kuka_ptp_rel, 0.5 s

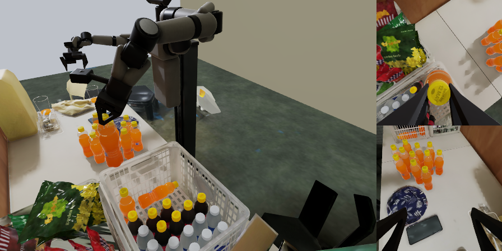R joints 36 78 61 -111 50 13 -90, 421 -353 353, 22 80 -56, 96 -27 0, 89. L joints -69 88 -51 -88 46 38 -62, 484 460 457, 43 -30 -85, -57 -82 0, 27. Torso joints 680. Base. Camera 581 997 772, -48 -67 -56, -82 58 0

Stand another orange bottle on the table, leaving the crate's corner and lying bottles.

L: PTP_REL {A1 -3.61, A2 -22.30, A3 -5.37, A4 -5.09, A5 -0.08, A6 4.42, A7 7.21}
L: GRIP(0.0)
